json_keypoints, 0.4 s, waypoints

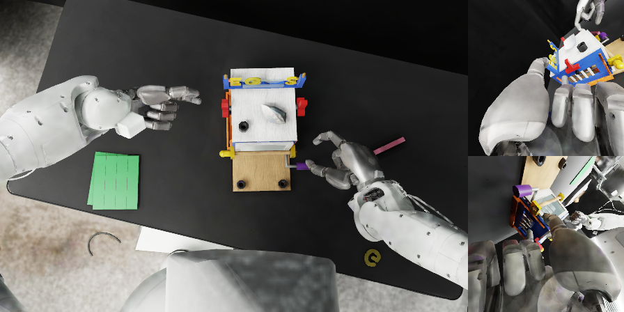R 430 -105 108, 8 72 -69, -99 14 3, 40, tips -49 -71 199, -46 -120 200, -24 -78 96, -5 -82 91, 16 -87 80. L 466 189 203, 20 -98 -2, 3 3 -100, 50, tips -50 66 199, -49 125 199, -25 77 99, -5 79 94, 14 83 85. Camera 245 48 1012, 15 4 -99, 24 -97 0
{"right": {"points": [420.2, -190.7, 191.4, 459.3, -108.9, 107.4, 400.1, -100.4, 109.4], "thumb": [-49.2, -70.9, 198.8], "index": [-46.3, -120.1, 199.6], "middle": [-24.2, -77.7, 96.4], "ring": [-4.6, -81.7, 91.3], "little": [16.1, -87.3, 80.4]}, "left": {"points": [442.3, 307.0, 206.1, 466.9, 190.4, 168.6, 465.2, 188.4, 238.2], "thumb": [-49.7, 66.1, 199.2], "index": [-48.5, 125.4, 199.4], "middle": [-25.4, 76.8, 99.3], "ring": [-5.3, 79.3, 94.0], "little": [13.6, 82.9, 84.6]}}

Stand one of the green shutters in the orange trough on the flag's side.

{"right": {"points": [420.2, -190.8, 191.5, 460.5, -109.1, 107.4, 398.8, -100.3, 109.5], "thumb": [-48.8, -71.8, 198.6], "index": [-46.1, -119.3, 199.5]}, "left": {"points": [391.4, 328.5, 167.6, 417.0, 222.4, 106.2, 398.5, 203.6, 173.0], "thumb": [-49.4, 66.8, 199.1], "index": [-48.4, 125.1, 199.4]}}
